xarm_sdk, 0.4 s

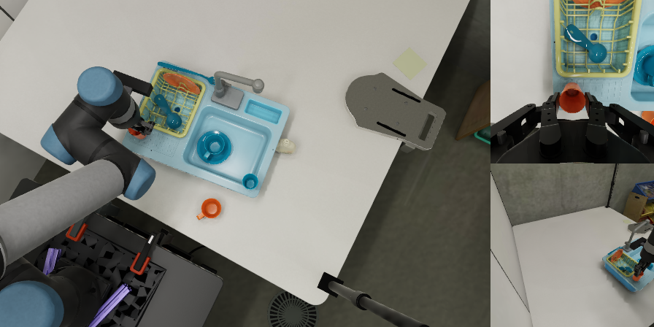R 441 65 153, -1 1 -100, 9 -100 -1, 38. Camera 308 -313 1191, 16 8 -98, 45 -90 0
arm.set_servo_cartesian([440.5, 65.4, 153.2, -179.5, 0.6, 5.4])
arm.set_gripper_position(381)

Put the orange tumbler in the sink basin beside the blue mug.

arm.set_servo_cartesian([442.3, 65.3, 161.0, -179.6, 0.5, 5.4])
arm.set_gripper_position(2)
